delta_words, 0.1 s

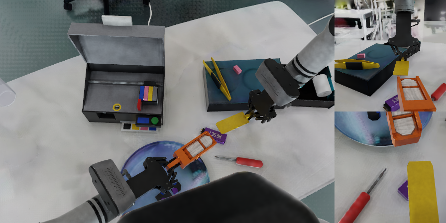R 233 640 287, -30 95 -13, -43 -1 90, 9. L 15 608 140, 73 41 54, 58 4 -81, 10. Camera 725, 0 91 42, 100 0 0

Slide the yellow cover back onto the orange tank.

R left 8 up 6 away 2 ccw 8 tipleft 3 close 9 L right 0 tipaway 0 close 10
